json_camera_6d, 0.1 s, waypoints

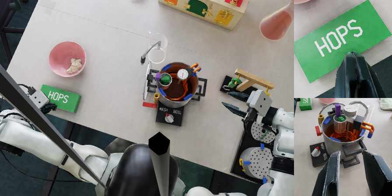R 232 4 739, -78 -37 50, 51 -84 17, 26. L -327 26 898, 44 -25 86, 68 72 -13, 0. Camera 936, 0 -20 -98
{"right": {"position": [0.232, 0.004, 0.739], "rotation": [-0.358, -0.387, -0.849, 0.509, -0.844, 0.170], "gripper": 0.026}, "left": {"position": [-0.327, 0.026, 0.898], "rotation": [0.588, -0.647, -0.485, 0.682, 0.719, -0.134], "gripper": 0.000}}

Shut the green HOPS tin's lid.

{"right": {"position": [0.232, 0.004, 0.739], "rotation": [-0.355, -0.387, -0.851, 0.509, -0.844, 0.171], "gripper": 0.026}, "left": {"position": [-0.331, 0.033, 0.898], "rotation": [0.593, -0.661, -0.460, 0.683, 0.715, -0.147], "gripper": 0.000}}
